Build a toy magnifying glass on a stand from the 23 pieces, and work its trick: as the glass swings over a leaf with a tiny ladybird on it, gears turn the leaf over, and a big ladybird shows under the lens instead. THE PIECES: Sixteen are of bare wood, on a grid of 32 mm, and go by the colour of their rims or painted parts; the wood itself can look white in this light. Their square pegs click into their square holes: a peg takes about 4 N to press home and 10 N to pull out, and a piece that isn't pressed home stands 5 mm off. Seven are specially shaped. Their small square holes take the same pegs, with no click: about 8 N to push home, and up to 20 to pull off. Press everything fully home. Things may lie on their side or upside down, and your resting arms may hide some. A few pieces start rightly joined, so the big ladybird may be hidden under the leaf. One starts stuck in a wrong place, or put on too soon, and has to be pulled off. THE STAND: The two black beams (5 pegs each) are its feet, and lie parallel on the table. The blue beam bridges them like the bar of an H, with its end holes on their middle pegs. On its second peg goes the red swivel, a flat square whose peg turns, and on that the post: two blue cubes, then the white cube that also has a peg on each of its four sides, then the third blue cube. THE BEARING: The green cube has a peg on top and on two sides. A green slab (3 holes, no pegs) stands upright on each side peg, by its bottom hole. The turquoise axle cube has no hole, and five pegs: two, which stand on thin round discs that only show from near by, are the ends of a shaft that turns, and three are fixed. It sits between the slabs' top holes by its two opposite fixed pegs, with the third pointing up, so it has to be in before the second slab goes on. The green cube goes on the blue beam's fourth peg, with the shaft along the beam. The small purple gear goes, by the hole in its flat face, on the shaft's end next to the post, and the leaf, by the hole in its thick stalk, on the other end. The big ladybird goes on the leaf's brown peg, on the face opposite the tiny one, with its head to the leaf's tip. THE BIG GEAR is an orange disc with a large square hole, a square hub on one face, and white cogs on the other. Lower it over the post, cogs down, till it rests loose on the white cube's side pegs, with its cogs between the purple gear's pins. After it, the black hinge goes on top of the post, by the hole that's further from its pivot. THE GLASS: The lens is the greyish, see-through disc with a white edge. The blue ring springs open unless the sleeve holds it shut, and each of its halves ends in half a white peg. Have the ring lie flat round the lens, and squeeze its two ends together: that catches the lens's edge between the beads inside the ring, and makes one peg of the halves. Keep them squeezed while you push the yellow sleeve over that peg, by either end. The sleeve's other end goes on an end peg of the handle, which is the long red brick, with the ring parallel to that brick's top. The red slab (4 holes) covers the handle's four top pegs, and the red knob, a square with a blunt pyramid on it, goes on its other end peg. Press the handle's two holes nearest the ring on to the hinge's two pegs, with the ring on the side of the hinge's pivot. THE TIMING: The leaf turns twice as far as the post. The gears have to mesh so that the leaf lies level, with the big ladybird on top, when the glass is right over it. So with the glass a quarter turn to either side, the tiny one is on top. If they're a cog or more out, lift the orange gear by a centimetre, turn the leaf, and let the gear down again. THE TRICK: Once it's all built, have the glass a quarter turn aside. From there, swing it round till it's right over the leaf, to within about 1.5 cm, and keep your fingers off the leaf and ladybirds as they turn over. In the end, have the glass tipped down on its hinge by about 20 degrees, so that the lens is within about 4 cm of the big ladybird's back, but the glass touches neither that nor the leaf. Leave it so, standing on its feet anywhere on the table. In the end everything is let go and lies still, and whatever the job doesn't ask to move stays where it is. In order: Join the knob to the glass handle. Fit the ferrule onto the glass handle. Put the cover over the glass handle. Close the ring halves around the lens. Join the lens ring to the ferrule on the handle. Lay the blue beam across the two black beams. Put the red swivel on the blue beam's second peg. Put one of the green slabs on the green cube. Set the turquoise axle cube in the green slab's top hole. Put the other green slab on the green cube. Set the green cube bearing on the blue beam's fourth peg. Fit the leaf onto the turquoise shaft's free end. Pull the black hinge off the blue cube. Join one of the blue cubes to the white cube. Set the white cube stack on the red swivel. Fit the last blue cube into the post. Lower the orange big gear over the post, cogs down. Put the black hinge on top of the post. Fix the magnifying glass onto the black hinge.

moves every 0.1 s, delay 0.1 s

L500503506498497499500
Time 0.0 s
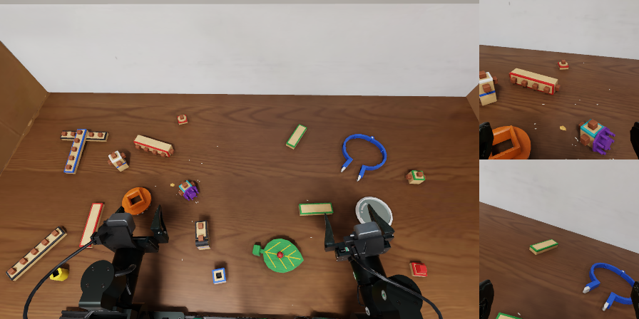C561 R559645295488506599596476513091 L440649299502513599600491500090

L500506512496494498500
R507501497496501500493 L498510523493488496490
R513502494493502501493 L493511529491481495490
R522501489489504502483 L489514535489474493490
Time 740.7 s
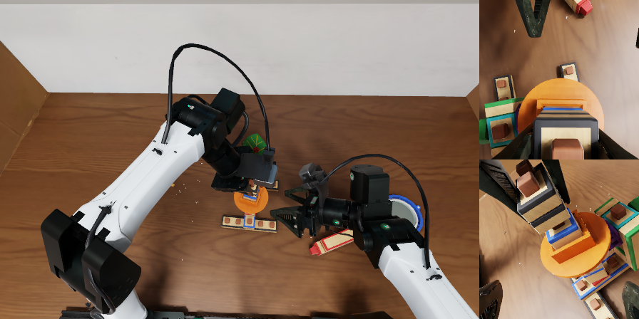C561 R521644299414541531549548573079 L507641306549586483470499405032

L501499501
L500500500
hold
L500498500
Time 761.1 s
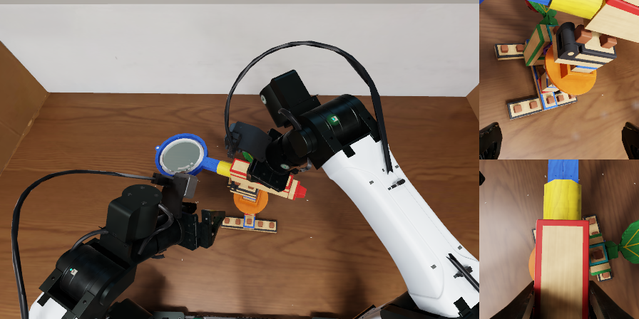C561 R505623308457589515536502593031 L483635292558562553582455464079

R496487494503495505490 L496492505504497501500
R495487494503495505490 L495492505504497500500
R495487494503495505490 L495492505504497500500
R495487494503495505490 L496492505504497501500
R495487494503495505490 L496492504504497501500
R499492498503497504490 L496492505504497501500
R503496501502499503490 L495492505504497500500
R506500504501502501490 L495492505504497500500
R508501505 L496492505504497501500
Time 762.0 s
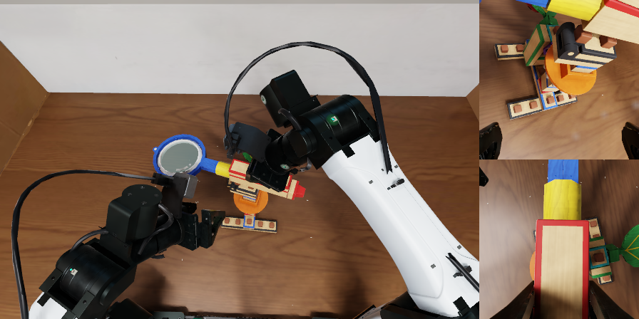C561 R505624308456589514534502594031 L483635292558562553582455464079

R505500503502501502490 L496492504504497501500
R502499500503499503490 L496492505504497501500
R499498496503498503490 L495492505504497500500
R497495494503497503490 L495492505504497500500
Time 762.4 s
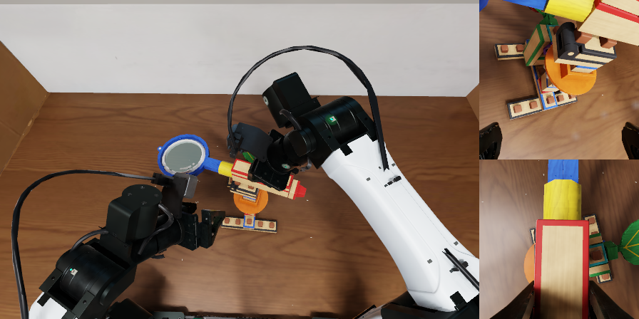C561 R506626310456589514535503594031 L483635292558562553582455464079

R496495492502497502490 L496492505504497501500
R497496494502497502490 L496492504504497501500
R498497494502498502490 L496492505504497501500
R498497494502498502490 L495492505504497500500
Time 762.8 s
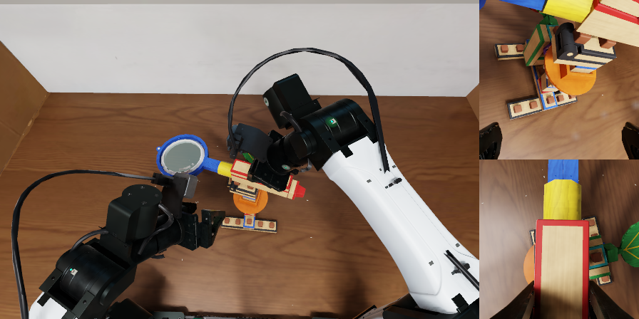C561 R505626309455588515535502594031 L483635292558562553582455464079

R499497494502498501490 L495492505504497500500
R499497495 L496492505504497500500
R499497495 L496492504504497501500
R499497495 L496492504504497501500
R499497495 L496492505504497501500
R499497495 L495492505504497500500
R499497495 L495492505504497500500
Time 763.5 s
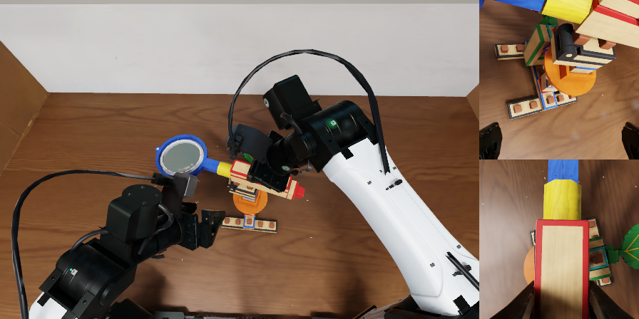C561 R505626309454588515534502594031 L483635292558562553582455464079

R500497496 L496492505504497500500
R500497497 L496492504504497501500
R500498499 L496492504504497501500
R500498499 L496492505504497501500
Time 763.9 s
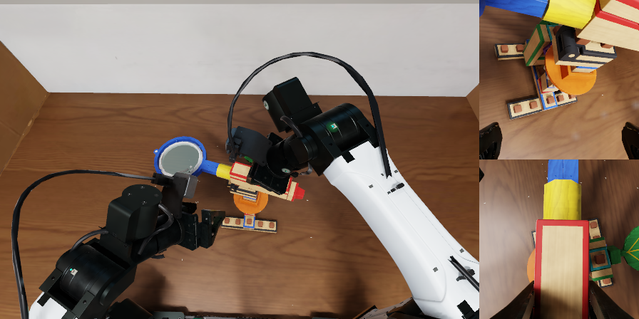C561 R505626308454588515533501594031 L483635292558562553582455464079

R500498500 L495492505504497500500
R500498500 L495492505504497500500
R500498500 L496492505504497501500
R500498500 L496492504504497501500
R500498500 L496492505504497501500
R500498500 L495492505504497500500
R500498500 L495492505504497500500
R500498500 L496492505504497501500
R499497498501499501490 L496492504504497501500
R498497497501497502490 L496492505504497501500
R498498497501497502490 L495492505504497500500
R498498498501498502490 L495492505504497500500
R498500499 L496492505504497500500
R498500499 L496492504504497501500
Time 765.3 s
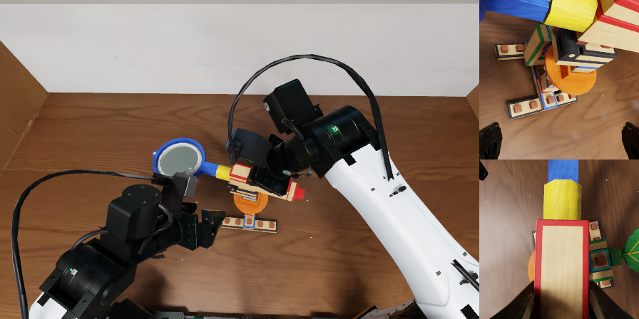C561 R505626307453587515531500595031 L483635292558562553582455464079

R498500499 L496492504504497501500
R498501499 L496492505504497501500
R498501499 L495492505504497500500
L495492505504497500500
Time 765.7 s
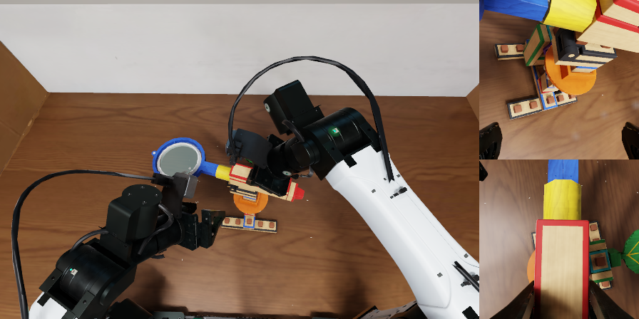C561 R505626307453587516531500595031 L483635292558562553582455464079

L496492505504497501500
L496492504504497501500
L496492505504497501500
L495492505504497500500
L495492505504497500500
L496492504504497501500
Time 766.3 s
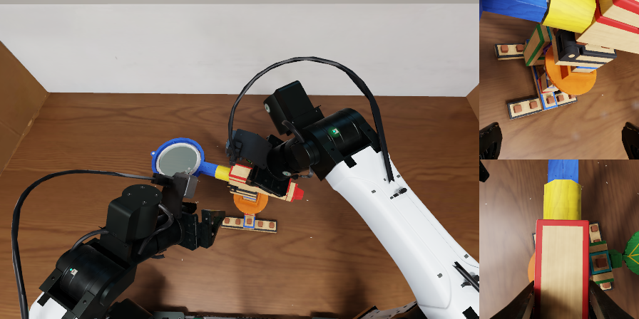C561 R504626307452586515530500595031 L483635292558562553582455464079

L496492504504497501500
L496492505504497501500
L495492505504497500500
L495492505504497500500
L496492505504497501500
R502490503501501500490 L496492504504497501500
R503479506502502501490 L496492505504497501500
R504484512501504499490 L495492505504497500500
R503494519500505499490 L495492505504497500500
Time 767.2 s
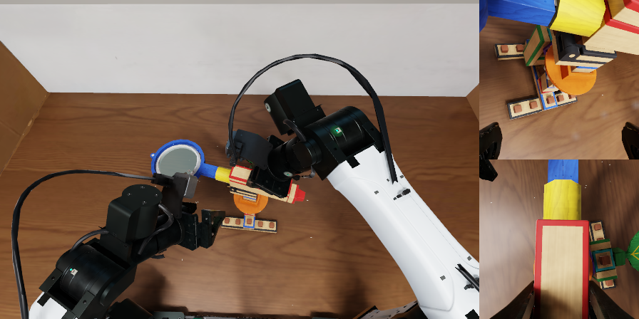C561 R504624306452586515530500595031 L483635292558562553582455464079

R503505517498505497490 L496492505504497501500
R505507514497505497490 L496492504504497501500
R504500511500504498490 L496492505504497501500
R503495505502502500490 L495492505504497500500
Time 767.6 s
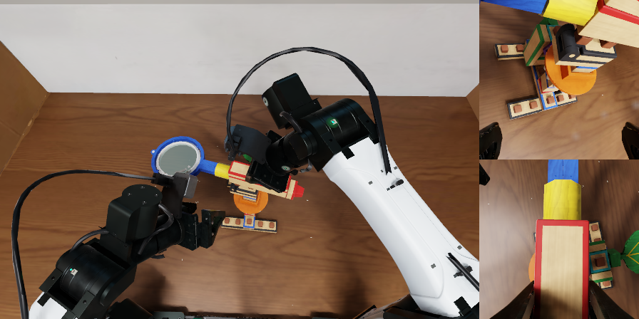C561 R504625308453587513531502595031 L483635292558562553582455464079

R502494500502501501490 L495492505504497500500
R501494497502500501490 L496492505504497500500
R500496496 L496492504504497501500
R500498496502499501490 L496492504504497501500
R500500497 L496492505504497501500
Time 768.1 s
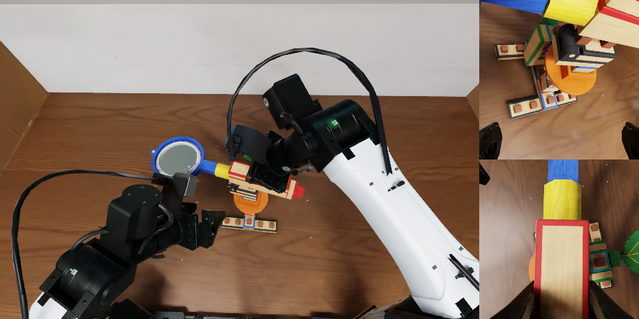C561 R504625308453587514531502595031 L483635292558562553582455464079

R501500498 L495492505504497500500
R501499498 L495492505504497500500
R501498499 L496492505504497500500
R501497499 L496492504504497501500
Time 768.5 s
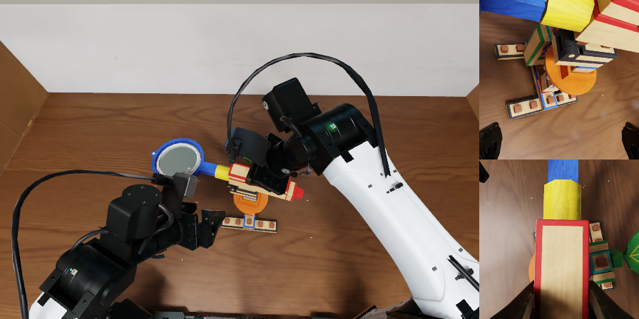C561 R504626308453587514531502595032 L483635292558562553582455464079

R501498499 L496492504504497501500
R501498499 L496492505504497501500
R501499499 L495492505504497500500
R501500499 L495492505504497500500
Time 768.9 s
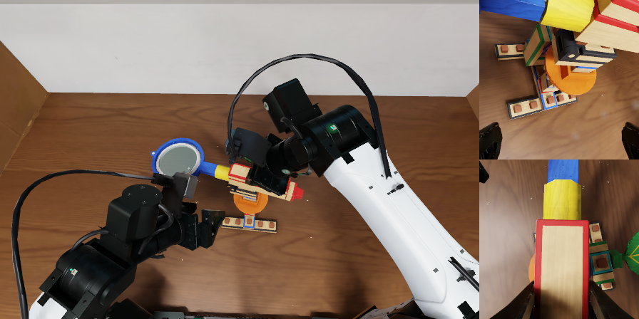C561 R504626308452587514531501595032 L483635292558562553582455464079

R501501499 L496492505504497500500
L496492504504497501500
L496492504504497501500
L496492505504497501500
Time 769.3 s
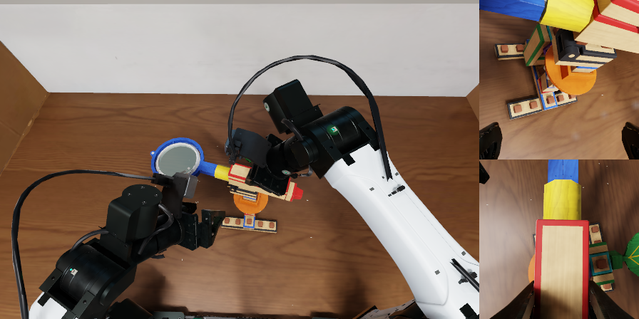C561 R504626308452586515530501595032 L483635292558562553582455464079

L495492505504497500500
L495492505504497500500
L496492504504497500500
L496492504504497501500
L496492505504497501500
L496492505504497501500
L495492505504497500500
L495492505504497500500
L496492505504497501500
L496492504504497501500
L496492505504497501500
R502491502501501500490 L495492505504497500500
R503481504502502501490 L495492505504497500500
R504485509500504499490 L496492504504497501500
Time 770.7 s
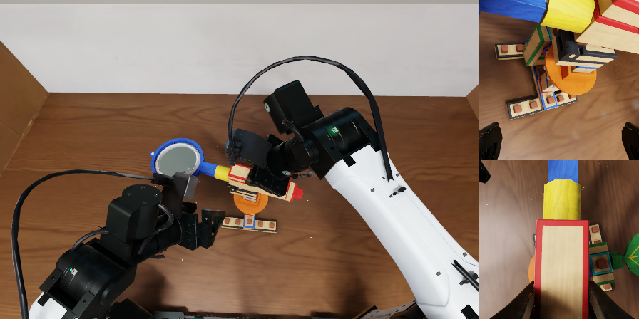C561 R504626307452587514530501595032 L483635292558562553582455464079

R502491517501506499490 L496492504504497501500
R500497517500505499490 L496492505504497501500
R500501514499504499490 L495492505504497500500
R499497507500502501490 L495492505504497500500
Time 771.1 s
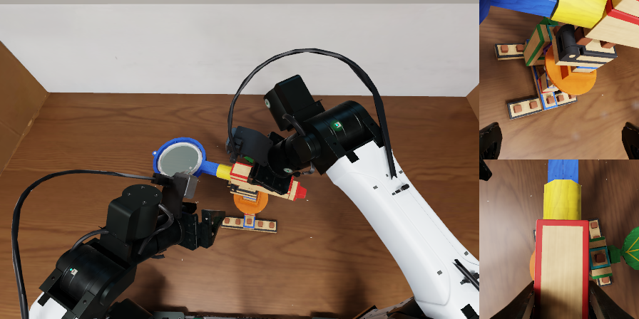C561 R505625307454588514531501595032 L483635292558562553582455464079

R497492502502501503490 L496492505504497500500
R497491498502500504490 L496492504504497501500
R496493498502499504490 L496492504504497501500
R496495497501499504490 L496492505504497501500
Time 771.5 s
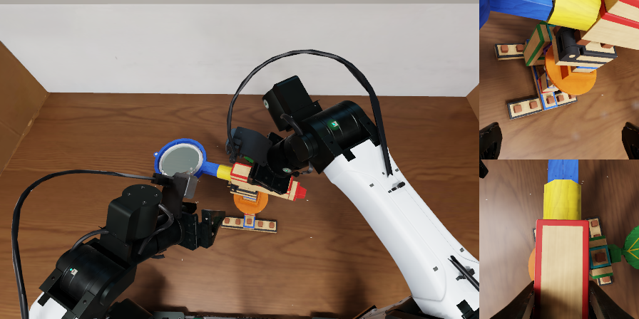C561 R505626307455588514531501595032 L483635292558562553582455464079

R496496499501499504490 L495492505504497500500
R496497499501499504490 L495492505504497500500
R496497499501499503490 L496492505504497501500
R497497499 L496492504504497501500
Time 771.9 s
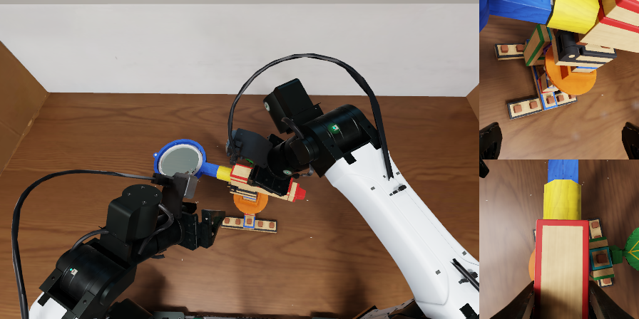C561 R505626307454588514531501595032 L483635292558562553582455464079

R497498499 L496492505504497501500
R497498499 L495492505504497500500
R497499499 L495492505504497500500
R497499500 L496492504504497501500
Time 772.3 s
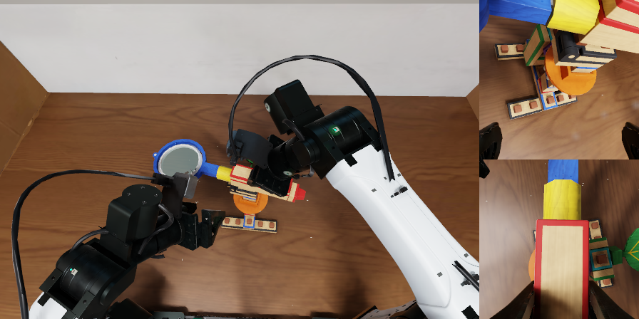C561 R505626307453587515531500595032 L483635292558562553582455464079

R497500500 L496492504504497501500
R497501500 L495492505504497501500
R498500500 L495492505504497500500
R498500499 L496492505504497500500
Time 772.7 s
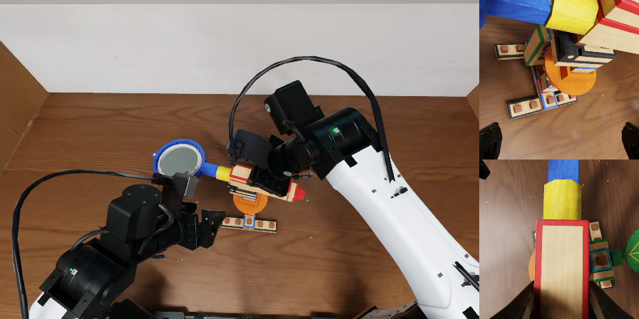C561 R505626307453587515530500595032 L483635292558562553582455464079

R498500500 L496492504504497501500
R498500500 L496492504504497501500
R498500500 L496492505504497500500
R498500500 L495492505504497500500
R498500500 L495492505504497500500
R498500500 L496492504504497501500
R498500500 L496492504504497501500
L496492505504497501500
L495492505504497500500
L495492505504497500500
L496492504504497501500
R498496502 L496492504504497501500
R497491503500498500490 L496492505504497501500
R497489502500496500490 L495492505504497500500
R496487503502494502490 L495492505504497500500
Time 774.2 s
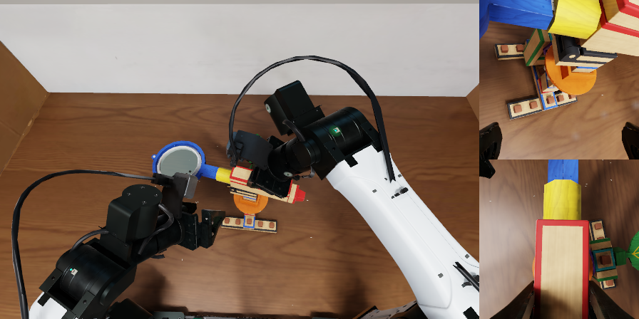C561 R505626306453587513529502596032 L483635292558562553582455464079

R496488503503495502490 L496492504504497500500
R497490504502497502490 L496492504504497501500
R498492505 L496492504504497501500
R498493505 L495492505504497501500
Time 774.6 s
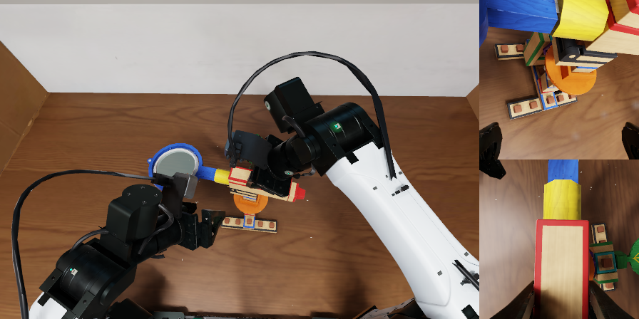C561 R504625305452587511525502597032 L483635292558562553582455464079

R498494505 L495492505504497500500
R498494506 L496492505504497500500
R498494506 L496492504504497501500
R498494506 L496492504504497501500
R498493506 L495492505504497500500
R498493505 L495492505504497500500
R499495504 L496492504504497501500
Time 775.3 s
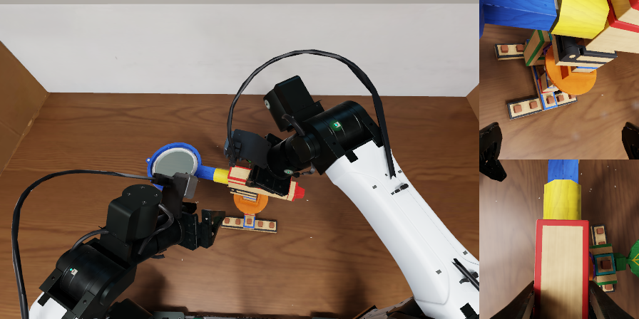C561 R504624306451587511524501597032 L483635292558562553582455464079

R499496503 L496492504504497501500
R499496503 L496492505504497501500
R499496503 L495492505504497500500
R499496503 L495492505504497500500
R499496503 L496492504504497501500
R499497503 L496492504504497501500
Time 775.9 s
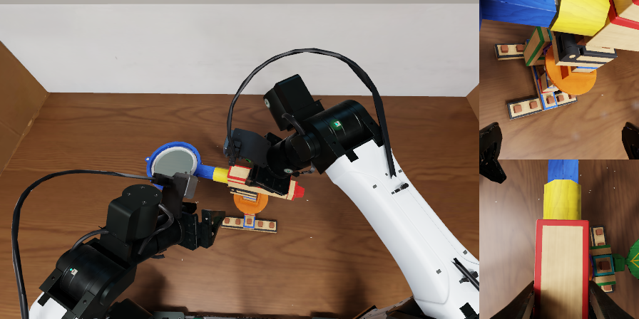C561 R504624306451586511524501597032 L483635292558562553582455464079

R500497502 L496492505504497501500
R500497502 L495492505504497500500
R499497502 L495492505504497500500
R499497502 L496492504504497501500
R499498503 L496492504504497501500
R500498503 L496492505504497501500
R500498502 L495492505504497500500
R499498502 L495492505504497500500
R499498502 L496492504504497501500
R498503504500501499490 L496492504504497501500
R497507506499501498490 L495492505504497501500
R496510507498502497490 L495492505504497500500
R497509507499502497490 L496492505504497500500
R498504505 L496492504504497501500
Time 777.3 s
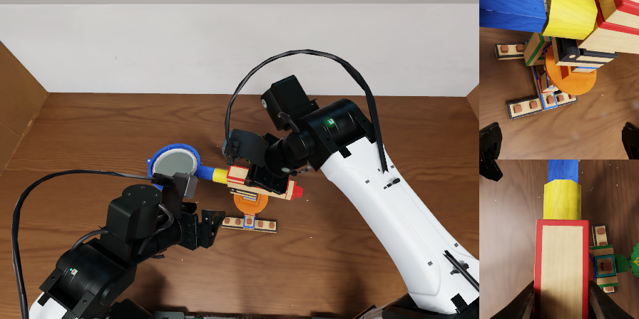C561 R503626307452587509524503597032 L483635292558562553582455464079

R500501504 L496492504504497501500
R503497503502502499490 L496492505504497501500
R506493502503501501490 L495492505504497500500
R505495502503501501490 L495492505504497500500
R504496501503501501490 L496492505504497501500
R504497501 L496492504504497501500
R505498500 L496492505504497501500
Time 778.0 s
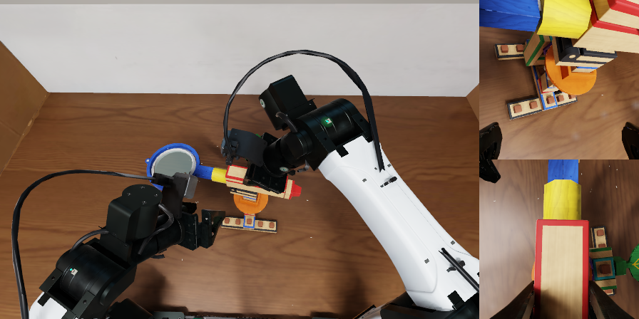C561 R503626307452587510524502597032 L483635292558562553582455464079

R505498499 L495492505504497500500
R505497498 L495492505504497500500
R505497499 L496492504504497501500
R505497498 L496492504504497501500
R506497498 L496492505504497501500
R506497498 L495492505504497500500
R506497498 L495492505504497500500
R505497498 L496492504504497501500
R505497498 L496492504504497501500
R505497499 L496492505504497501500
R506497499 L495492505504497500500
R505497498 L495492505504497500500
R505497498 L496492504504497501500
R505497499 L496492504504497501500
R505497499 L496492505504497501500
R505497498 L495492505504497500500
R505497498 L495492505504497500500
R505497498 L496492504504497501500
R506497498 L496492504504497501500
R506497498 L496492505504497501500
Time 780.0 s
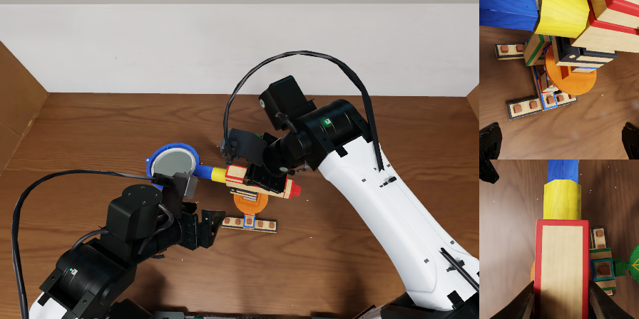C561 R503626307452587510524502597032 L483635292558562553582455464079

R505497499 L495492505504497500500
R504498500 L495492505504497500500
R504498500 L496492504504497501500
R505498500 L496492504504497501500
R505498500 L496492505504497501500
R504498500 L495492505504497500500
R504498500 L495492505504497500500
R505498500 L496492504504497501500
R505498500 L496492504504497501500
R504498500 L495492505504497501500
R504498500 L495492505504497500500
R504498500 L496492505504497500500
R504498500 L496492504504497501500
R504498500 L496492504504497501500
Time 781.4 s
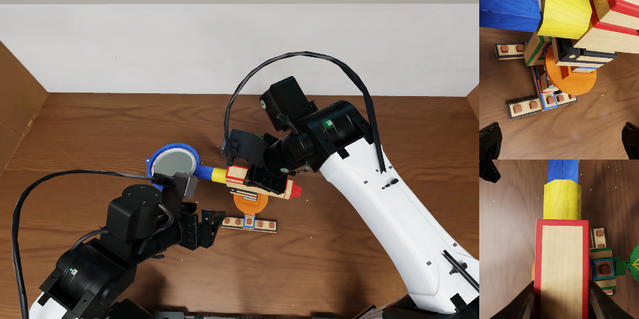C561 R503626307451587510524502597032 L483635292558562553582455464079

R504497500 L496492505504497500500
R503498500 L495492505504497500500
R502499501 L495492505504497500500
L496492504504497501500
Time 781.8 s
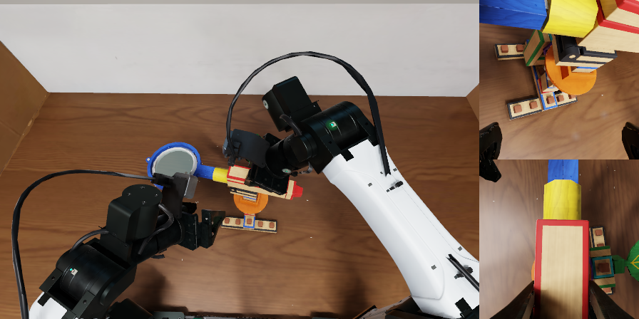C561 R503625307451586511524501597032 L483635292558562553582455464079

L496492504504497501500
L496492505504497501500
L495492505504497500500
L495492505504497500500
L496492504504497501500
L496492504504497501500
L496492505504497501500
L495492505504497500500
L495492505504497500500
L496492504504497501500
L496492504504497501500
L496492505504497501500
R501501500 L495492505504497500500
R501502501 L495492505504497500500
R501503500 L496492504504497501500
R500503500 L496492504504497501500
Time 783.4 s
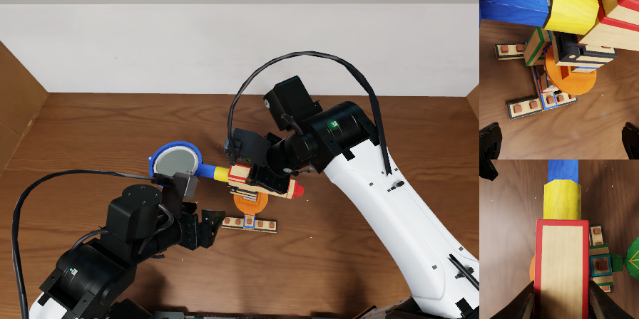C561 R504626307451587512525501597032 L483635292558562553582455464079

R500503499 L496492505504497501500
R500502499 L495492505504497500500
R500503499 L495492505504497500500
R500504499 L496492504504497501500
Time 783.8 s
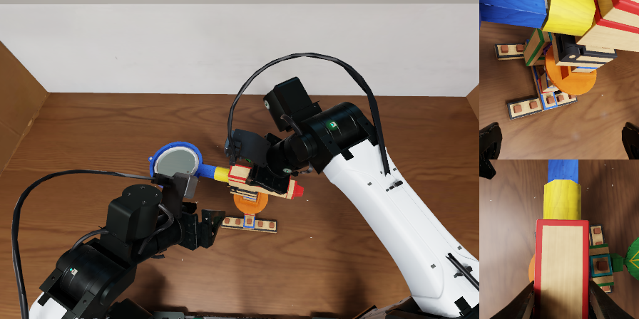C561 R504626307452587512525501597032 L483635292558562553582455464079

R501503499 L496492504504497501500
R501503498 L496492505504497501500
R500503499 L495492505504497500500
R500503498 L495492505504497500500
